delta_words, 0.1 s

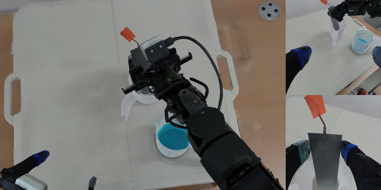R -6 784 414, -46 39 79, 86 0 51, 43. L -130 687 138, 47 28 84, 88 -6 -47, 93. Camera 913, 0 93 37, 100 0 0

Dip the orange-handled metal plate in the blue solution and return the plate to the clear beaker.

R right 3 down 6 near 1 tipaway 0 close 13
